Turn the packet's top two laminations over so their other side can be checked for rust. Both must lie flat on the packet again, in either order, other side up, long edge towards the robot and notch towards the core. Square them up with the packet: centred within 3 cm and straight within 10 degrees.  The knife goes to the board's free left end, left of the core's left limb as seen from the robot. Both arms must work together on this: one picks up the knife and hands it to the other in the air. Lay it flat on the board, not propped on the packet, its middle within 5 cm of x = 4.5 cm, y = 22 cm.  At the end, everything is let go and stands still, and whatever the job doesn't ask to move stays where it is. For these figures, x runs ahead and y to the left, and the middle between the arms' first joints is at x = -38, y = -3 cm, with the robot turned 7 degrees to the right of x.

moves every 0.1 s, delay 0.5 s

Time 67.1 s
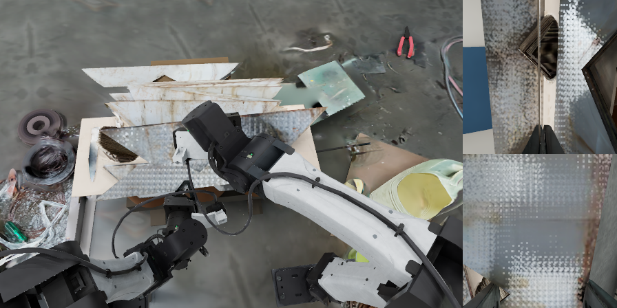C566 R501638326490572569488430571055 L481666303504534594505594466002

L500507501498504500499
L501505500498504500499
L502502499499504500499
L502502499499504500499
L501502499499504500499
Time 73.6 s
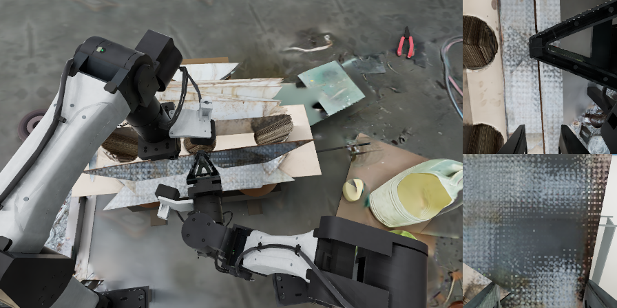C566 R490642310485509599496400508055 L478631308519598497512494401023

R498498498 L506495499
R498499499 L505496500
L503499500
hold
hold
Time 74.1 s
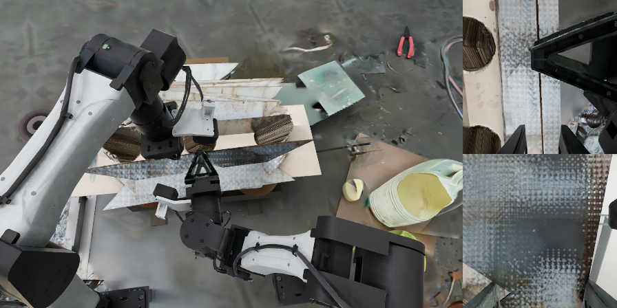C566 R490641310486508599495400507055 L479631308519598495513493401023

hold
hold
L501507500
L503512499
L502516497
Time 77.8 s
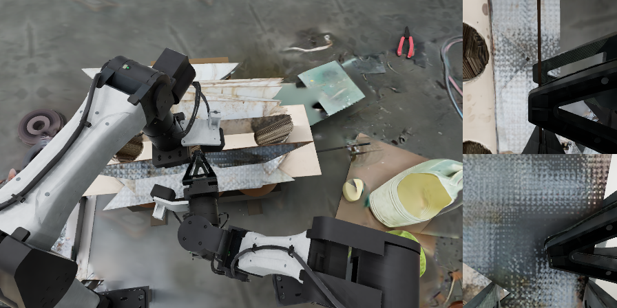C566 R489640309487507599497400506057 L482639308520598496515493401002

R504500485 L500503501
R506498470 L499503501
R510496460 L499503501
R521492463500502502500 L495504499503500502499
R531488469500504503500 L491506498506500502499
R533485475500504504500 L489505496507501503499
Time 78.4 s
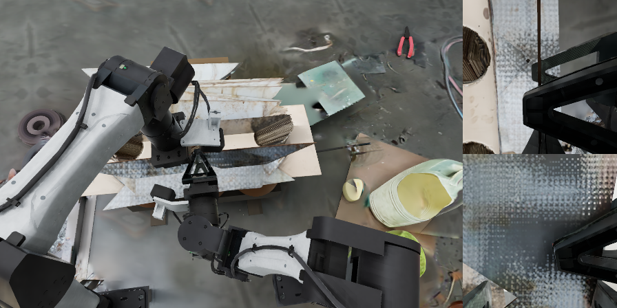C566 R489640309486507599497400506066 L482638307521598497513494401002

R536481486499504506500 L485503495513501504499
R539480496497503506500 L482505494518502504499
R534482501497503507500 L482505493516502505499
R531483506495501507500 L482507492516503506499
R531486509493500503500 L484511494519504505499
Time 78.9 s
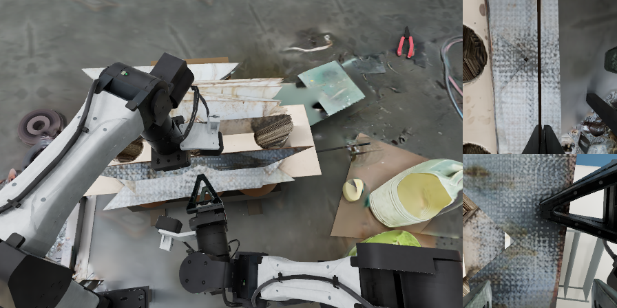C566 R494638294482509598488401507066 L481640306520598497513495401002

R525488509493499503500 L486510494516503505499
R522485511491499505500 L486508493516503506499
R523484513489498503500 L489507496518502506499
R520481512490498505500 L489506495516502506499
R520481513488498505500 L491503493517500507499
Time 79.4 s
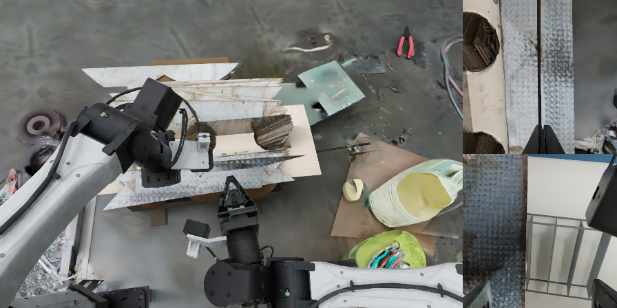C566 R508631292483513598488401511066 L477644303520597517512515402002

R523484515486498502500 L494501493520499507499
R517488512488497501500 L495500494517498506499
R515488512487496502500 L497497492518496506499
R520491513485496500500 L500495491521495506499
R514491510489496501500 L498495493518494505499
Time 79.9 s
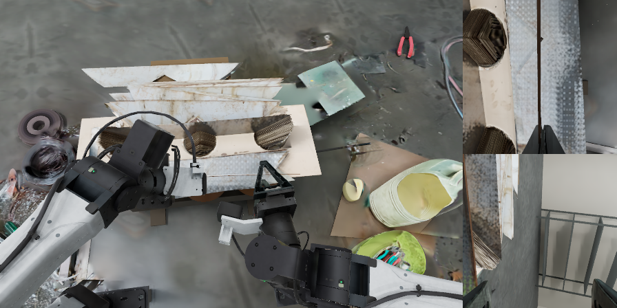C566 R523626297485525596490403524066 L474648299519591536507535407002

R512491508489493502500 L499495496520491504499
R517495509487494500500 L502496497523489503499
R524495511487495500500 L504503498526489502499
R520497510487493500500 L500507504528487502499
R515501508488491500500 L494516516528486503499
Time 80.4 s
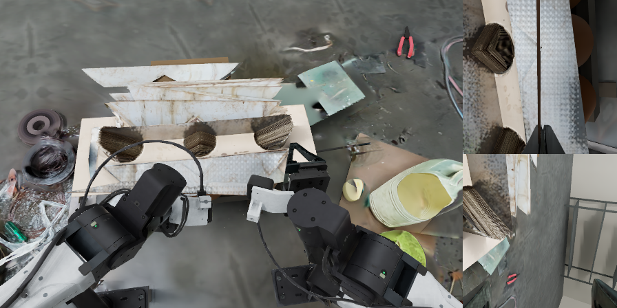C566 R537623304492542591493409541066 L478648292518582554499555416002

R512500508491490500500 L490524524527485505499
R505499506494490500500 L484523521520487508499
R503497505496490500500 L479526521516490511499
R504497504497491500500 L482524526516492509499
R507497505497493500500 L482530529515493510499
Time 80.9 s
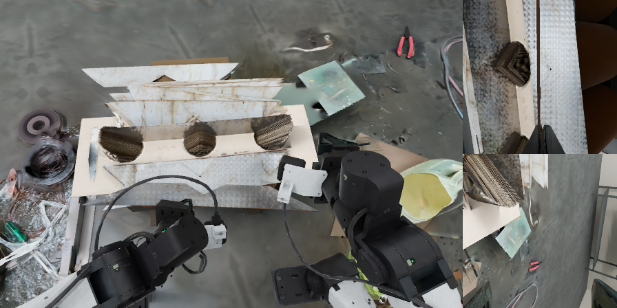C566 R551623308497556583496417556066 L485651288520564575502576435002

R502496503498494500500 L477531524510493514499
R497495503499494500500 L477528519505494514499
R496494502500495500500 L482517515503495511499
R498494502 L486511512502496507499
R499494502 L490506509502497505499
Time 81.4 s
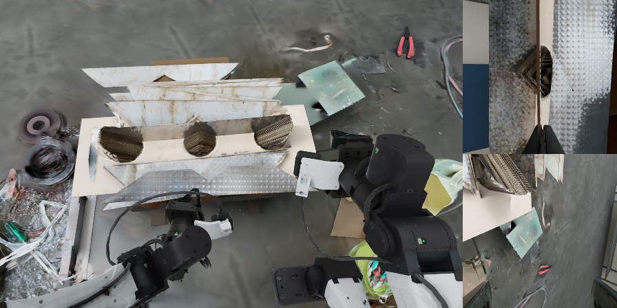C566 R557625310494563577494422563066 L487661298517540590511590457002

R499494502 L491504508502497503499
R499496501 L492504507501496503499
R500498500 L492504505501496503499
L492503505501496503540
L492503504501496503540
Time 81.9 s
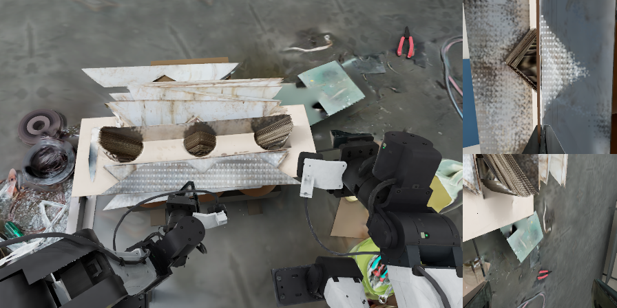C566 R557625311491564576491423563066 L483669304511537592503593463002

L492502504501496502540
L493501504501496502539
L492502504500496502530
L493510500497498504511
L494514497496500504500
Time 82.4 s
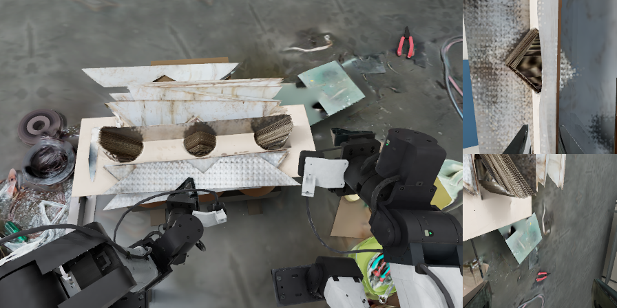C566 R557624311490564576490423563066 L483670305511536593503593463030

L494514497496500504500
L493515497495500505500
L494517491495500505500
L495517485496500504500
L496517474496500504500
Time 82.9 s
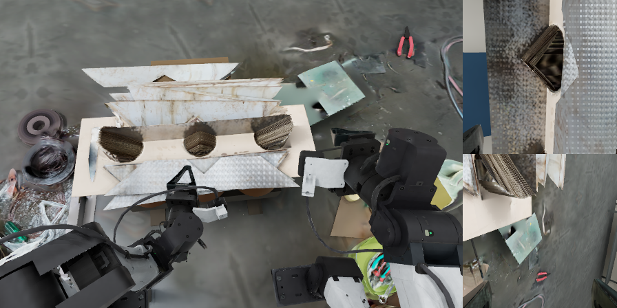C566 R557624311490564576490423563066 L483666307508531595507595469078

L495518466495499505500
L495517466495499504500
L494513470496499502500
L492511474496499502500
L492502481
L495489489502496496500
L494489491503495496500
L494491492503495497500
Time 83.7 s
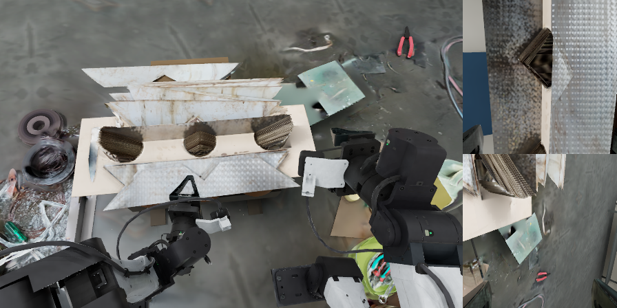C566 R557624311490564576490423563066 L484668299508532594503594467079

L494491493503495498500
L494490493503495498500
L496489495504496497500
L497490498504496496500
L496493500504496497500
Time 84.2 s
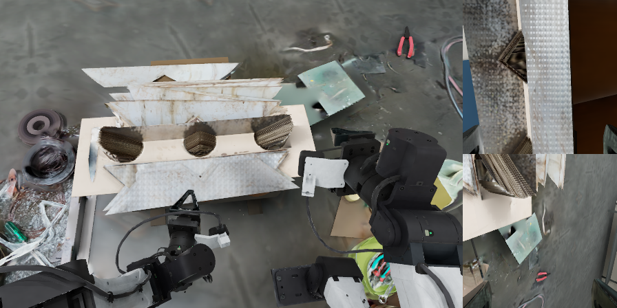C566 R557624311490564576490423563066 L484670292510538592499592462079

L495494501503496498500
L495494501503496499500
L496494501503496499500
L496495501503497499500
L498497501
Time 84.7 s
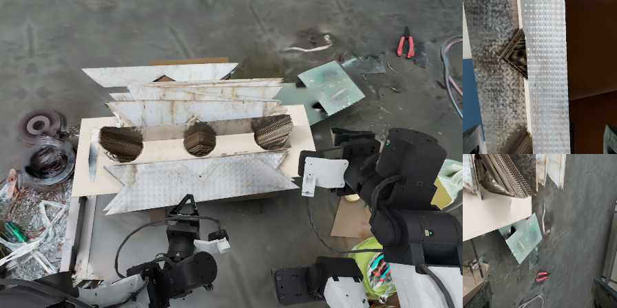C566 R557624311490564576490423563066 L484669289509538592500593462079

L499498500
hold
hold
hold
hold
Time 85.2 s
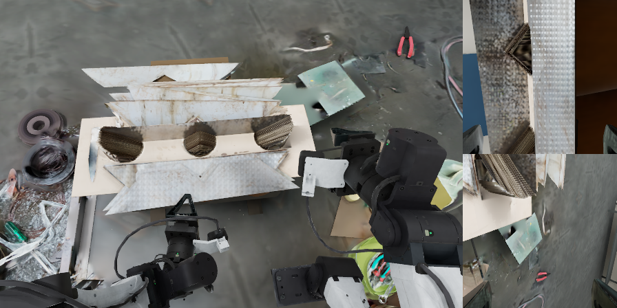C566 R557624311490564576490423563066 L483668290507535593502593464079

L504508500499500500460
L509515500499501500460
L511520500499500501460
L513520500499500501460
L513516501500500500472
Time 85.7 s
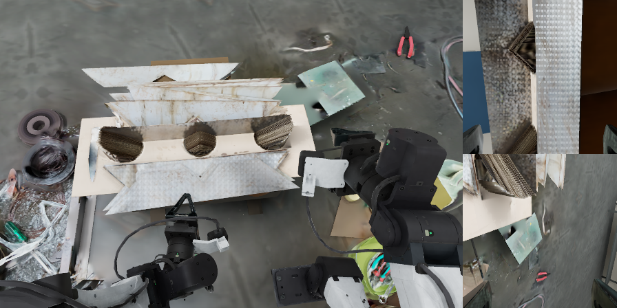C566 R557624311490564576490423563066 L483667290506534594503594465079

L512514501
L507510504
L503505507
L501503509
L500504511
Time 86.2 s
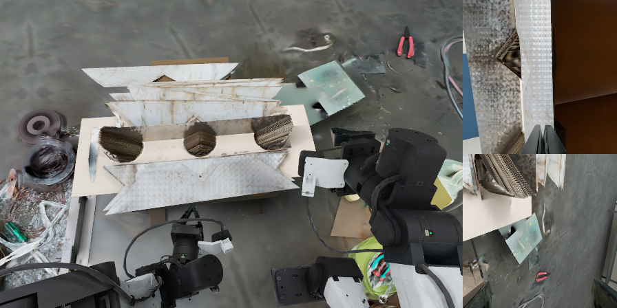C566 R557624311490564576490423563066 L486673289507535593502594465002

L499506512498501504500
L500506513498502504500
L502506509498502504500
L502507508498502504500
L503506509498502504500
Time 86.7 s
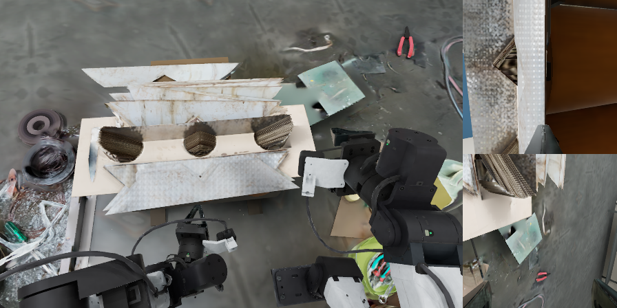C566 R557624311490564576490423563066 L488674291507533594506594466000

L502506510498502503500
L502505510498502503500
L502506510498503503500
L503506508498503503500
L503506505498503503500
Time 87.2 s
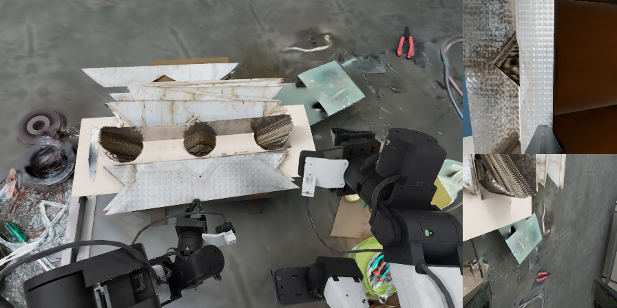C566 R557624311490564576490423563066 L487674294506533594505594466000

L503506503498503503500
L503505503499502502500
L502505503499502502500
L502506503498501503500
L502504502
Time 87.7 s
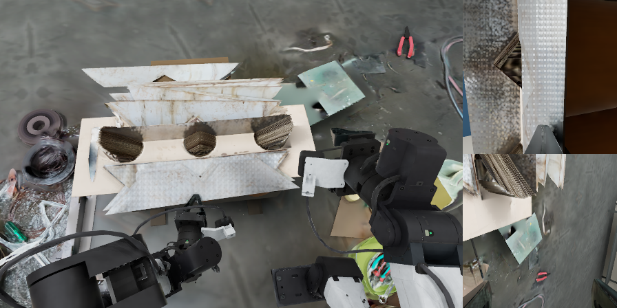C566 R557624311490564576490423563066 L487674297506534594505594466000

L502502501
L501502500
L500502500
hold
hold
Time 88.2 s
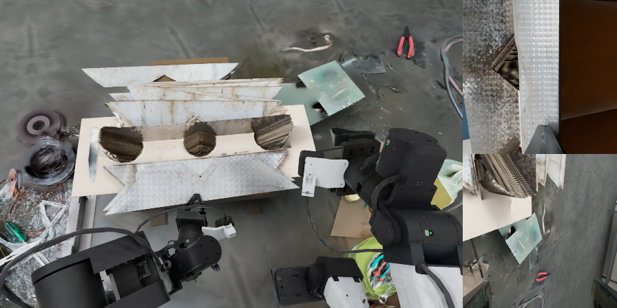C566 R557624311490564576490423563066 L487675298507534594503594465000

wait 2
L500499498
L500496497
L501495490
L501495485
L501495486501500497500
L501496486501500496500
L499497486501499496500
L499497486501499496500
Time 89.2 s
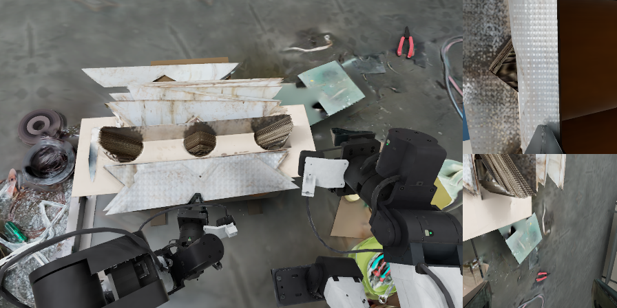C566 R557624311490564576490423563066 L488675298506536593501593464000

L498497489502499496500
L498500492501499496500
L497502494502499497500
L496503497502498498500
L495504498
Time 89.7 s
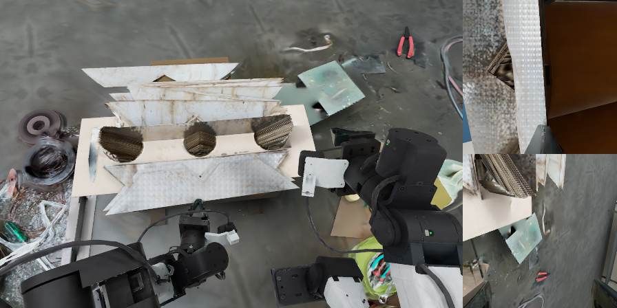C566 R557624311490564576490423563066 L489676294506536593499593464000

L495500498
L495497498502498498500
L495496498502498498500
L495496498502498498500
L495496498502498498500
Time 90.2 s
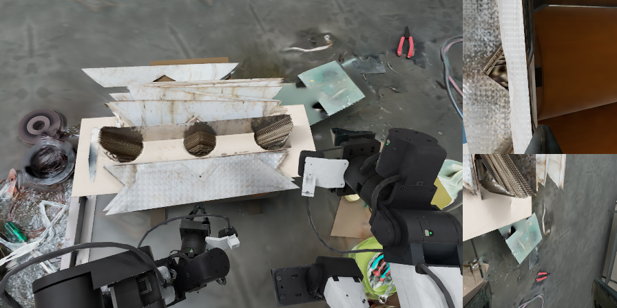C566 R557624311490564576490423563066 L489677292507537593500593463000

L496496499502499498500
L498496499
L499498499
hold
hold
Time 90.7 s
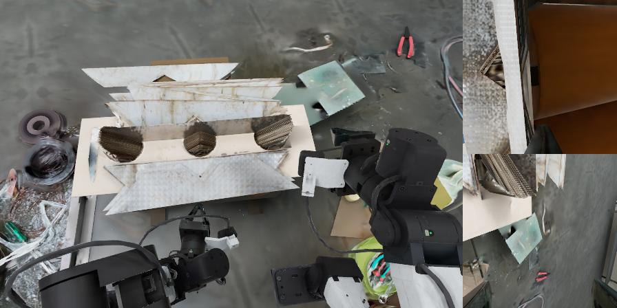C566 R557624311490564576490423563066 L489678292507537593501593463000

hold
hold
hold
L501497502
L500496503
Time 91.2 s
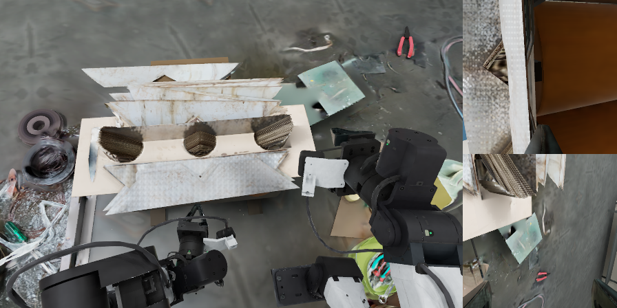C566 R557624311490564576490423563066 L488677291507535593502594465000

L500496505
L501496507
L500498506
L501499504
L502500502
L501500502
L501500502
L501500502
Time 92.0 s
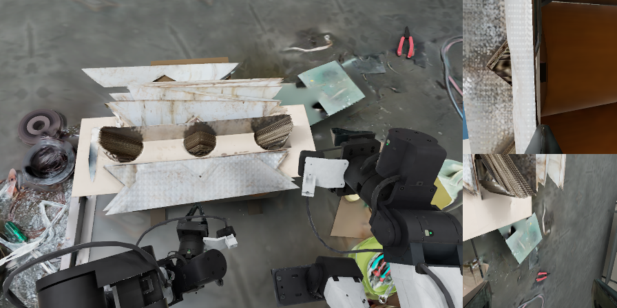C566 R557624311490564576490423563066 L488676292507534594503594466000

L501500502
hold
hold
hold
hold
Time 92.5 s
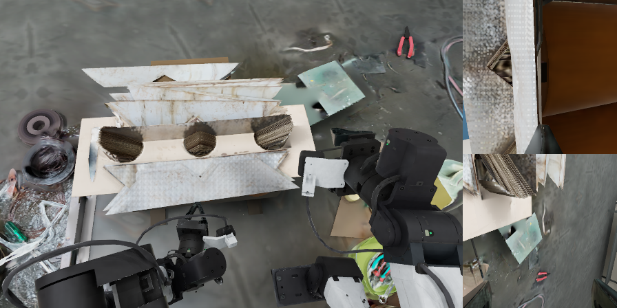C566 R557624311490564576490423563066 L488676293507534594503594465000

hold
L500499501
L500499503
L500499504
L500499504
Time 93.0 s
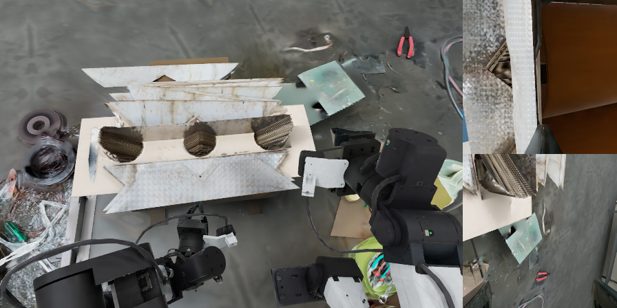C566 R557624311490564576490423563066 L488676293507535593502594465000

L500500504
L500500505
L500500506
L500501507
L500502507
L500503507
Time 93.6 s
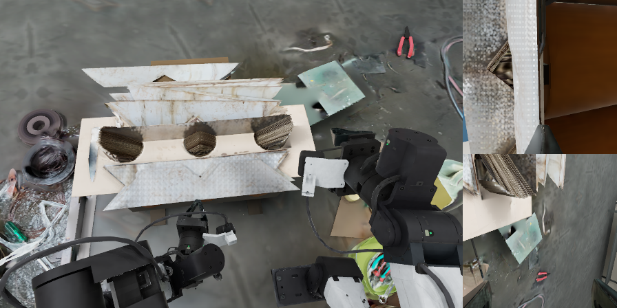C566 R557624311490564576490423563066 L488676294508535593503594465000

L500504506
L501505506
L502506504
L502507502
L503507500
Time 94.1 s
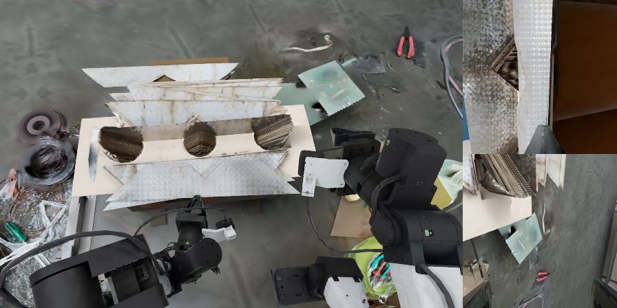C566 R557624311490564576490423563066 L488675297508534594504594465000

L502506500
L502506501
L502506501
L502504500
L501504500
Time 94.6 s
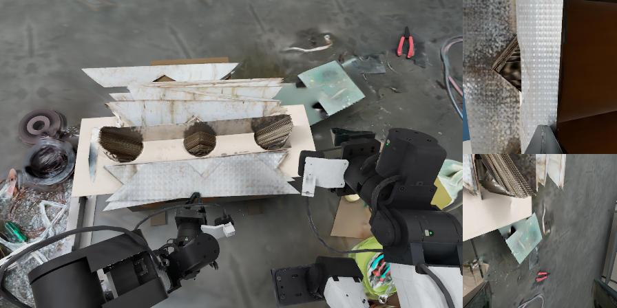C566 R557624311490564576490423563066 L487675298508534594504594465000

L500503499
L500503499
L500503499
L500503499
L500503499
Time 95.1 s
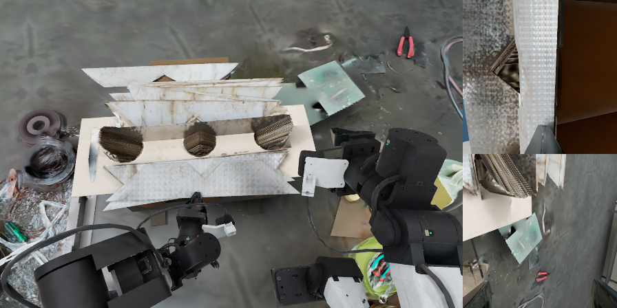C566 R557624311490564576490423563066 L488675299507534594503594465000

L499502499
L499502499
L501498498496500500500
L502494497493500500500
L508491494488500496500
L515490490484500492500
L524491489482500488500
L530493490481499485500
L533496491482499483500
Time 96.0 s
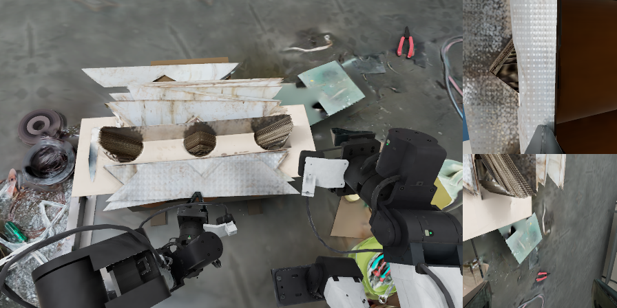C566 R557624311490564576490423563066 L488675299505537593500593463000

L534498493482499482500
L527496498488498484500
L521498501492498487500
L512499503496499491500
L506500506499498495500
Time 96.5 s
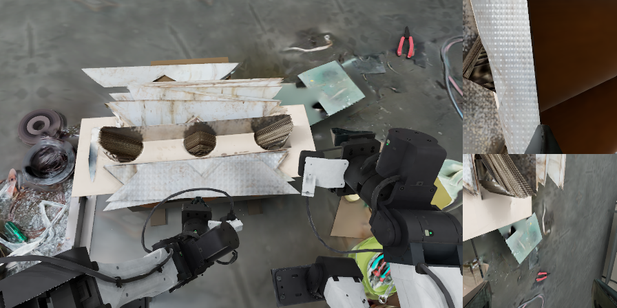C566 R557624311490564576490423563066 L489677295500560580496580440000

L504496509501498496500
L504494511502498496500
L505491513503498496500
L505490514503499496500
L505489514503500497500
